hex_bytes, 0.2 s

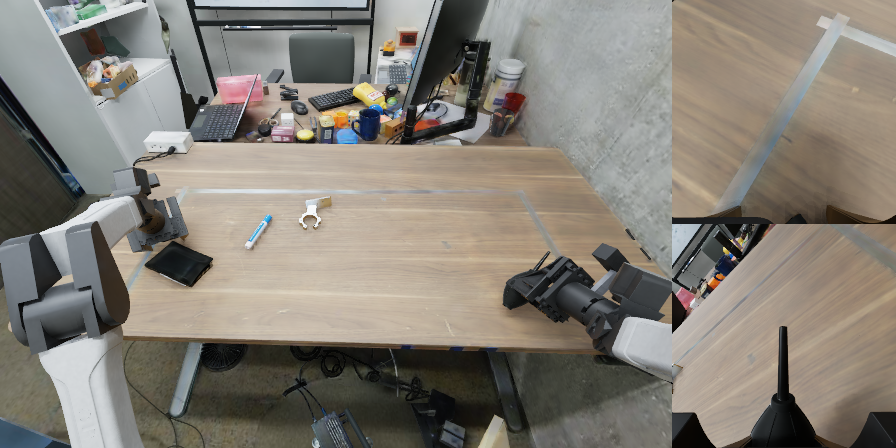R 375 568 354, -15 46 87, 76 62 -20, 40. L -435 617 522, -29 79 55, 89 0 46, 74. Camera 633, 0 72 69, 100 0 0

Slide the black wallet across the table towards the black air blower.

81684778982B87A713CD2800800800800800800000
